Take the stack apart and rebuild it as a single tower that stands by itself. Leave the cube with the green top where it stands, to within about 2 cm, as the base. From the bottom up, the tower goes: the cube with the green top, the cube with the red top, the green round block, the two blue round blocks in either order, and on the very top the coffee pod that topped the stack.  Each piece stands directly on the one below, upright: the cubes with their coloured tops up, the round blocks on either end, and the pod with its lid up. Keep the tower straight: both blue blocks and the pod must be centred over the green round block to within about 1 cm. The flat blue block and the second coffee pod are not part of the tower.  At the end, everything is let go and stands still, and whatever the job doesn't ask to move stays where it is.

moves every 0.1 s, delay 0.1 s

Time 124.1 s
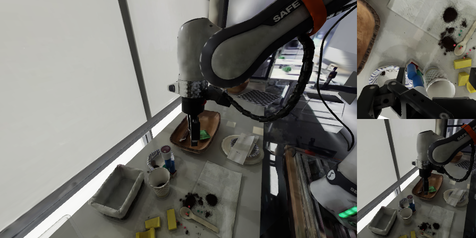C534 R507585338499600492507492401088e615473314

R450505503503478500500
R459504503503481500500
R463504503503481499500
R468504503503482499500
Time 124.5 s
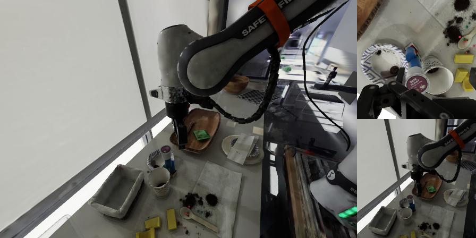C534 R495587338499600495525495403088e605477316

R472503503503482499500
R479501503502487498500
R483502503502487498500
R486502503502486498500
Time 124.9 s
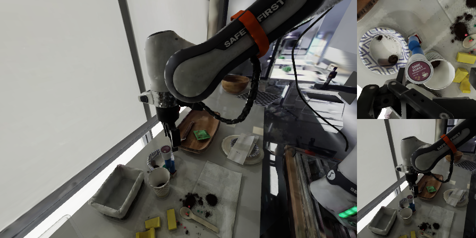C534 R489589338499600496538497408088e599480318

R487502503502486499500
R489502503502487499500
R490501503502489499500
R491501503502486499500
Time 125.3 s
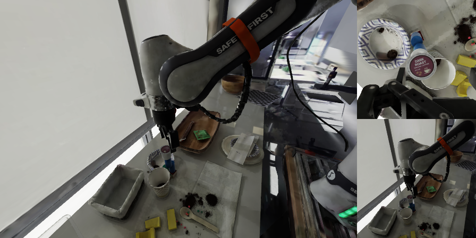C534 R486591337500600498550498413088e597482318

R492503503502483500500
R493503503502483500500
R494501504502487500500
R494499505502492500500
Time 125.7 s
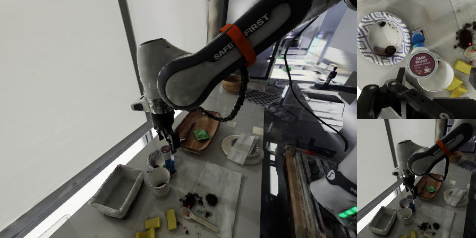C534 R486593337501600499560498420088e595483318

R493497505502496501500
R493496505501497501500
R494496505
R494497504
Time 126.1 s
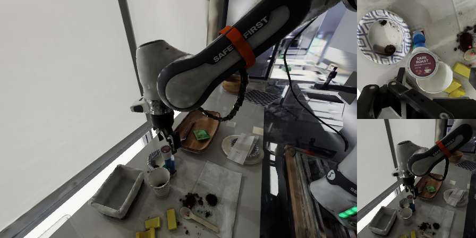C534 R486593337501600499562499422088e595483318

R495497504
R496499503
R498500501
hold
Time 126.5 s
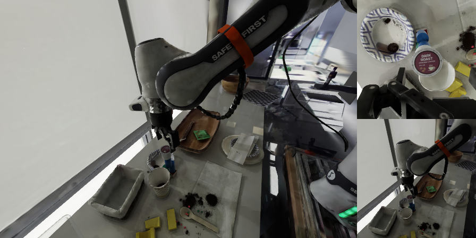C534 R484592338500600500563500423088e595483319

hold
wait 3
R500506503
R499512505
R498516506
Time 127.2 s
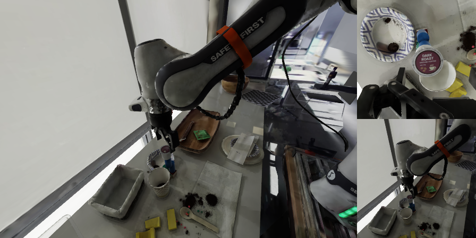C534 R484593339501600500563499423088e594484319

R497517507
R495513505
R495511504
R495509503
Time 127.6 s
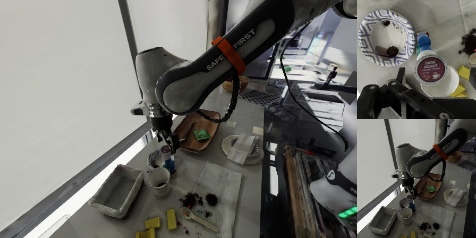C534 R484598340502600499563498423088e592485320

R496509502
R497510502
R497511502
R497508502
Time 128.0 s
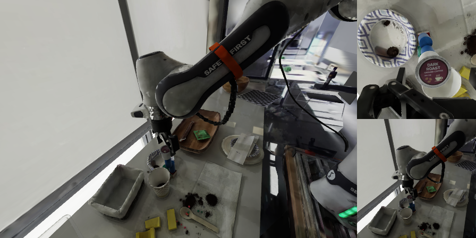C534 R484600340502600499563498423088e591486321

R498506502
R498503502
R498501502
R498501502
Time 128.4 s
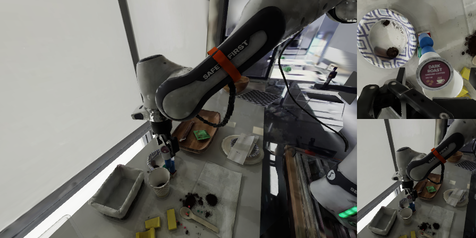C534 R484601340502600499563498423088e591487321

R498501502
R499501502
R500501502
R501501501
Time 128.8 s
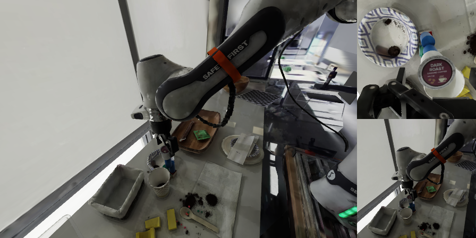C534 R483601341500600500563499423088e591487321

R502501501
R502501500
R502501499
R502500499
R502500499
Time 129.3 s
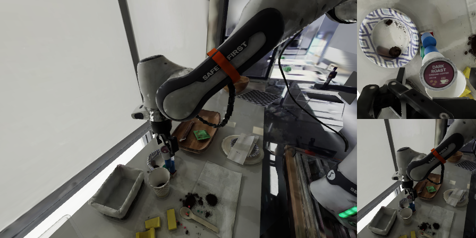C534 R483601341500600500563500423088e590487321

hold
hold
R501498499500500500460
R501498499500500500460
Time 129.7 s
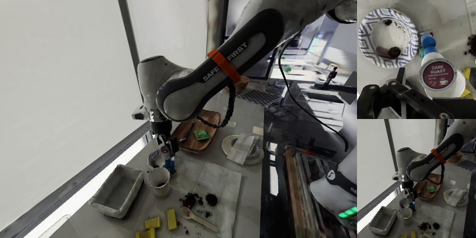C534 R483602341500600500563500423085e590487321

R501498499500500500460
R501498500500500500460
R501498500500500500460
R501498500500500500460
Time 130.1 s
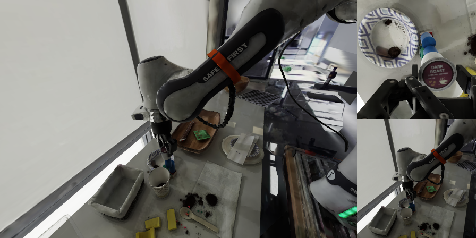C534 R483602341500600500564500423050e590487321

R501498500500500500460
R501499500500500500460
R501499500500500500460
hold
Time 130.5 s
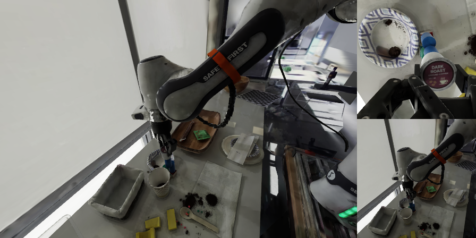C534 R483601341500600500564500423050e591486321

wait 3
R501487500
R502474500
R517475505
R532481509
R535491509
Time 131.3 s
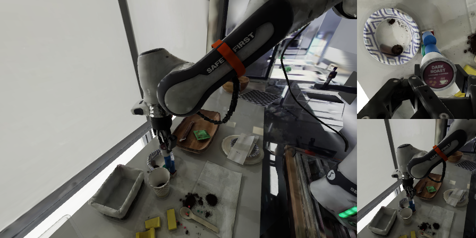C534 R485596342498600501564502423050e594484320

R537509509
R534523507
R532534507
R523530505
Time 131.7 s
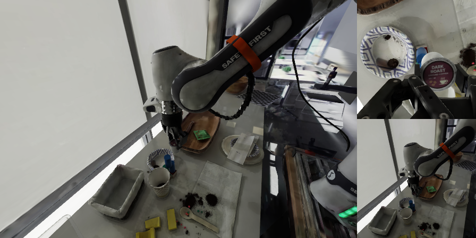C534 R495600345501600501564500423050e599481320

R522531505
R522530506
R524534507
R519527506
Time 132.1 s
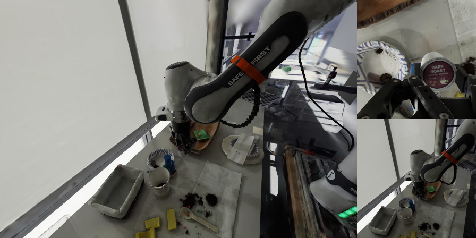C534 R504611348501600501564500423050e599481321

R520529507
R520531507
R522536508
R516528507
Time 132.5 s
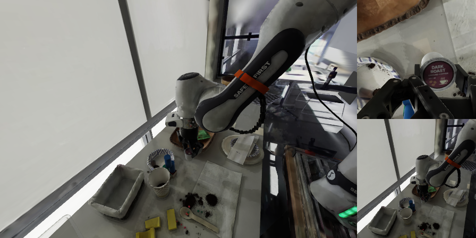C534 R512619350501600501564500423050e600481322

R514530507
R511530507
R510532507
R506526506
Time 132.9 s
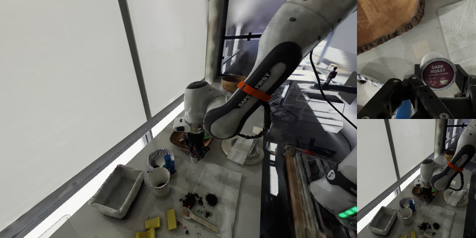C534 R517625351501600501564500423050e599482323

R503525505
R499522505
R498521505
R498520505
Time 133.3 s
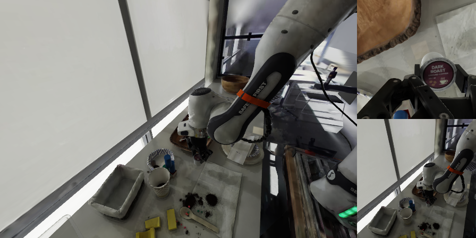C534 R519631352501600500564500423050e597483325

R498519505
R497517505
R496517504
R495517504
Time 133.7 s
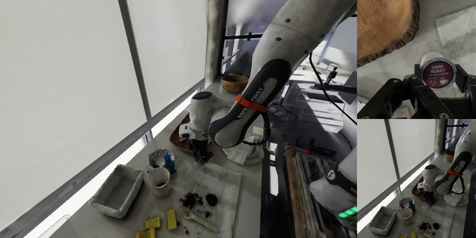C534 R520634352501600500564500423050e595485326

R494516504
R494513504
R494510505
R493508505
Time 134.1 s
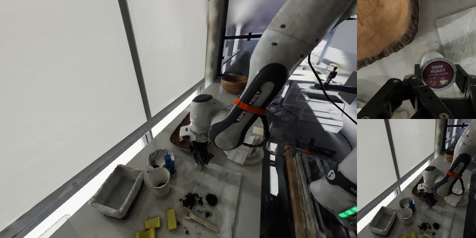C534 R521636352501600500564499423050e594485326

R493507505
R493507505
R493506504
R494505503
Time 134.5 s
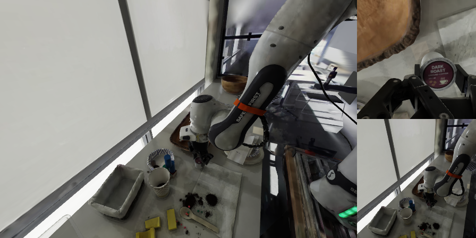C534 R520637353500600500564500423050e593486327

R494503501
R496501499
R498500498
R500499498
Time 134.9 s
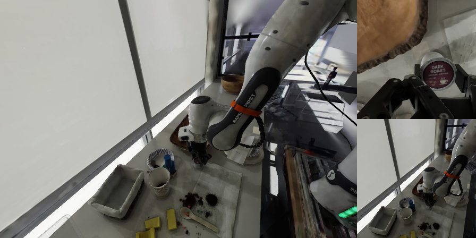C534 R519638353500600500564500423050e592487328

R501498499
R501498500
R502498500
R502498500
R502499500
R501499499
R501499499
R501499499
R501499499500501500516
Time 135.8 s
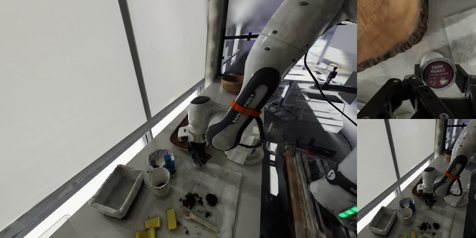C534 R518638353500600500564500423050e592487328

R502499499500501500516
R502499499500501500516
R502499499500501500510
R502499499
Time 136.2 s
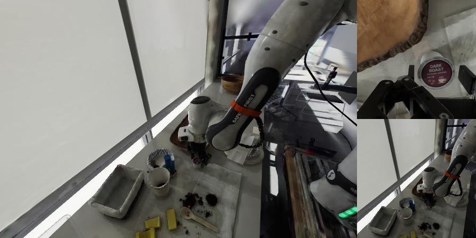C534 R518638353500600500564500423066e592487328

R502499499
R502499499
R502499499
R501498499
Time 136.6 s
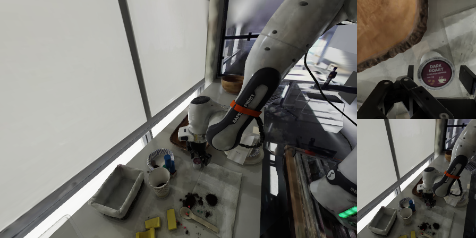C534 R519638353500600500563500422066e592487328

R501498500
hold
hold
R497487499500500500508
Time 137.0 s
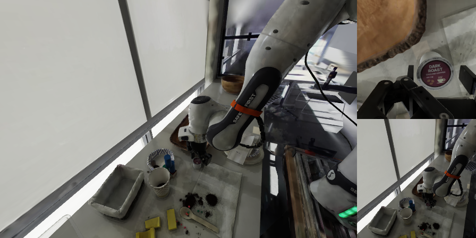C534 R519638353500600500563500422066e593487327

R494475498500500500508
R481459492500500499513
R469447487500500499507
R455442482500500499512
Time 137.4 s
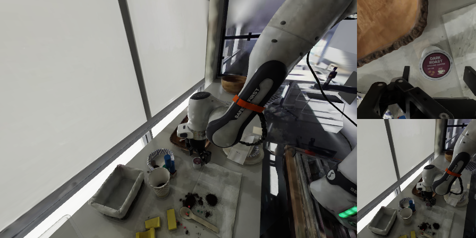C534 R514627351499600501563501422083e596484325

R445443479499500499506
R442448477499500498505
R440453478
R445466481
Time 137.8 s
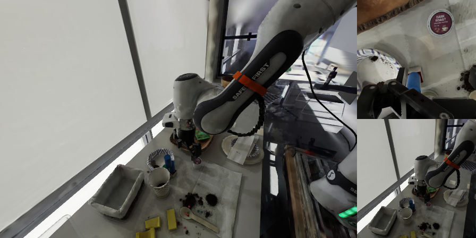C534 R500611346498600501563502423088e598482321

R451478485
R458490488
R469502493498500497500
R475514495498500497500
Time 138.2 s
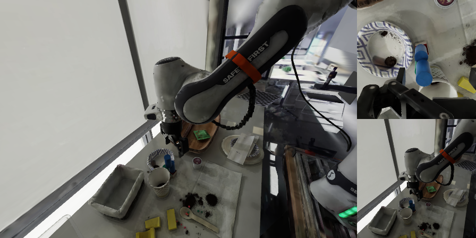C534 R490602341498600501563502422088e596483320

R480521497498500497500
R482524497
R484523497
R484520497
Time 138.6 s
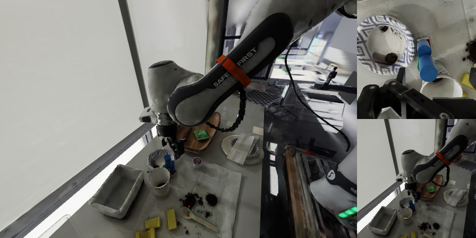C534 R488606341499600500563501422088e592485321

R485518497
R486517498
R487517499
R488517499
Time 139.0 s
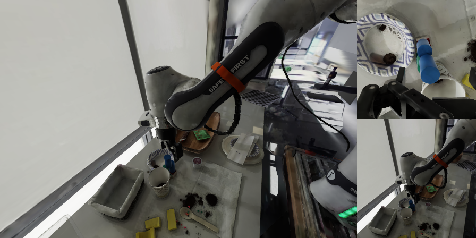C534 R487609340501600500563499422088e590487321

R488515500
R488512500
R487510500
R487509500
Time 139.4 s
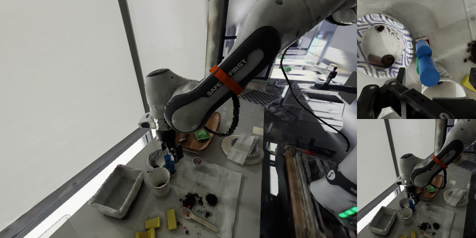C534 R487610340501600500563499422088e590488322

R487509500
R488510500
R489510500
R491508501
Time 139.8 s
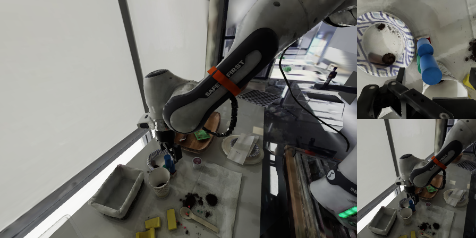C534 R485612340501600499563499422088e588489322

R494505501
R498501502
R500498502
R502497501
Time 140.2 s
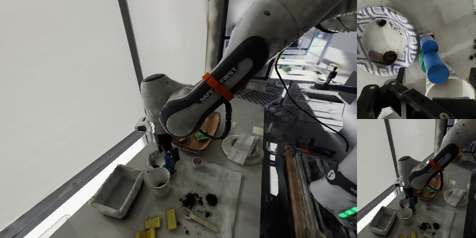C534 R483613340501600499563499422088e586490322

R503497501
R503497500
R503498500
R503498499
R503497499
R503497499
R503498500
R504498500
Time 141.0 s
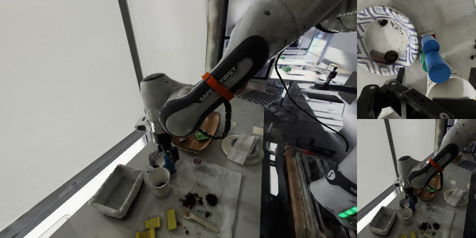C534 R483613340500600500563499422088e586490322

R504499500
R504500499
R504500499500500500460
R503500499500500500460
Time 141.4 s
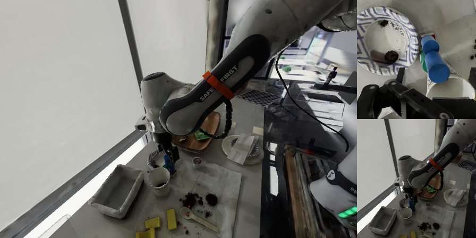C534 R484612340501600500563499422080e587490322

R501500499500500500460
R500500500500500500460
R499500500500500500460
R499501500500500500460
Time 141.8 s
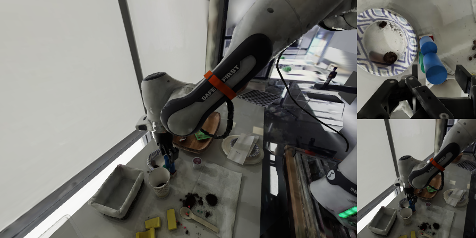C534 R484612340501600500563499422047e587490322

R499501500500500500460
R499501500500500500462
R499501500500500500471
R499501500500500500471
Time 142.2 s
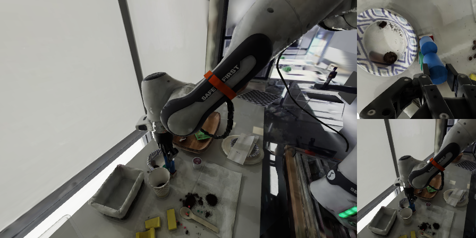C534 R484612340501600500563499422029e587489322

R499501500500500500471
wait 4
R499489501
R500477501
R509474513
R519473524
R527492530
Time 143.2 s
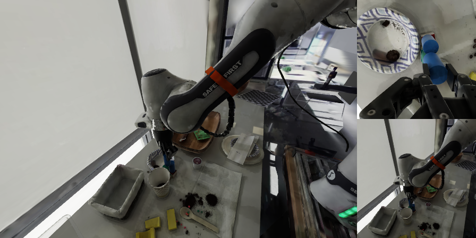C534 R484608342499600501562501422029e589488322

R532510532
R532525528499498498490
R527534525499497500490
R523537523499497501490
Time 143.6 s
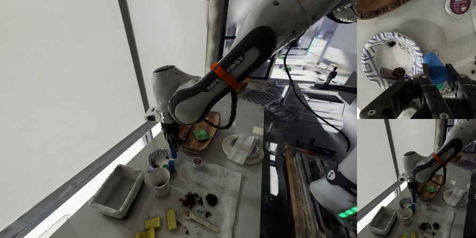C534 R492612352501600501561500421029e591487324

R519536521499497501490
R515535520499497501490
R511533518499497501490
R508529516499497501490
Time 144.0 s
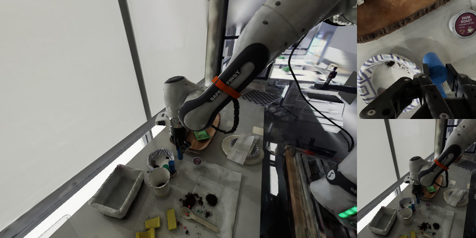C534 R499623358501600501561500421029e590489327

R505521512499497501490
R502518510499497501490
R501516508
R500515507
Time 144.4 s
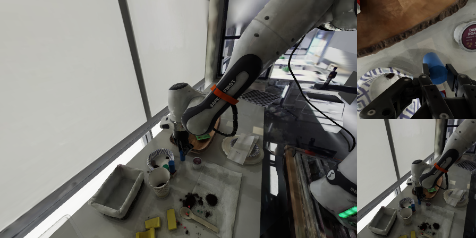C534 R500627360501600501562500421029e589490329

R500515507
R500514506
R500513506
R499513506
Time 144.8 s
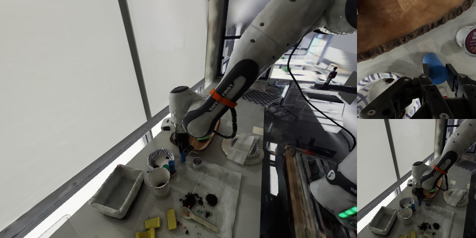C534 R501631360501600500562500421029e587492330

R499513506
R499511505
R499509505
R498506505
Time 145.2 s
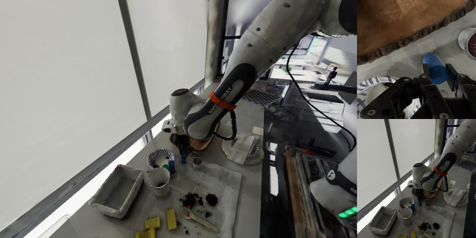C534 R501633361501600500562500421029e587493330

R498504505
R498503505
R498503505
R498503504
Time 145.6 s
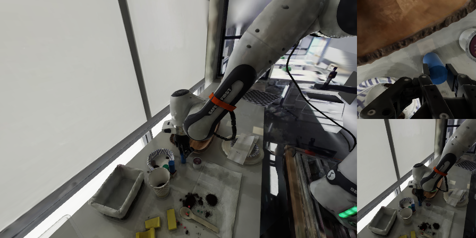C534 R501634361501600500563500422029e586493331

R498503502
R497502500
R497501499
R497499498
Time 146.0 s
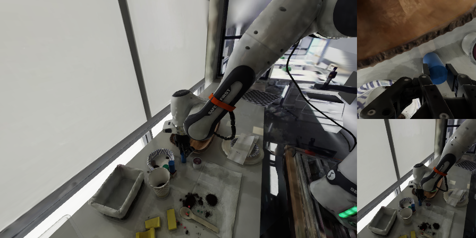C534 R502634362500600500564500423029e586493331

R497499499
R498499499
hold
hold
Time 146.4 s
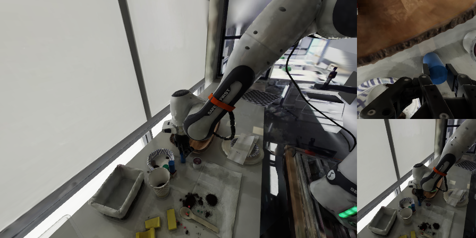C534 R501634362500600500564500423029e586494331

hold
hold
R500500499500501499516
R500500499500501499516
R500499499500501499516
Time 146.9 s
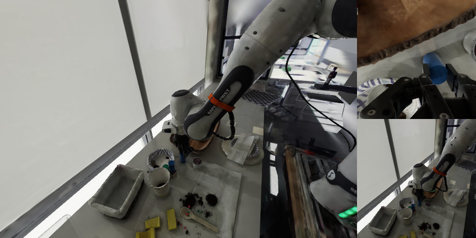C534 R501634362500600500564500423035e586494332

R501500499500501499509
hold
R502500499
R502500499
hold
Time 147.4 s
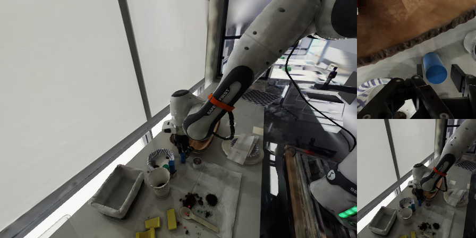C534 R501634362500600500563500423045e586494332

hold
hold
hold
R500489500500500500518
